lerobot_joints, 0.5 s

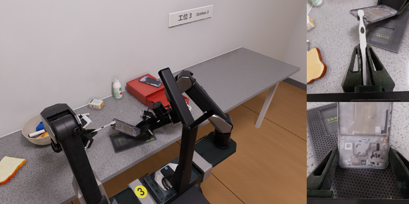R joints 45 129 -23 -81 6 -9, 280 -11 26, 50 71 -50, 82 -57 1, 74. L joints 3 98 -31 -18 -59 67, 299 203 132, 34 -84 -42, -93 -25 -26, 10. Camera -393 373 800, 65 -47 -60, -59 -81 0
{"right_j1.pos": 45.3, "right_j2.pos": 128.7, "right_j3.pos": -22.7, "right_j4.pos": -80.9, "right_j5.pos": 6.4, "right_j6.pos": -8.8, "right_grip.pos": 78, "left_j1.pos": 3.1, "left_j2.pos": 97.9, "left_j3.pos": -31.0, "left_j4.pos": -18.4, "left_j5.pos": -59.0, "left_j6.pos": 66.7, "left_grip.pos": 11}

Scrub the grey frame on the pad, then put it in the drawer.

{"right_j1.pos": 45.3, "right_j2.pos": 128.9, "right_j3.pos": -22.7, "right_j4.pos": -81.3, "right_j5.pos": 6.4, "right_j6.pos": -8.8, "right_grip.pos": 35, "left_j1.pos": -0.2, "left_j2.pos": 102.5, "left_j3.pos": -35.3, "left_j4.pos": -21.8, "left_j5.pos": -57.5, "left_j6.pos": 62.6, "left_grip.pos": 0}
